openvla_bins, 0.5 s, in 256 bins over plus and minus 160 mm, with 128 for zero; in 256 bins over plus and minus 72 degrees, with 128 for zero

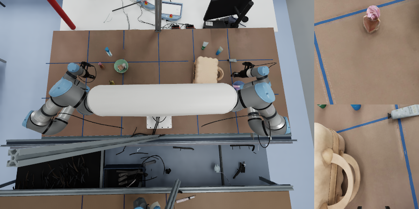R 754 -284 1534, -27 -4 96, 95 14 27, 36. L -654 -267 1528, 2 8 100, 96 28 -4, 60. Camera 1620, 0 -18 -98

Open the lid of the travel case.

105 163 127 134 116 135 106 197 161 140 132 132 140 173
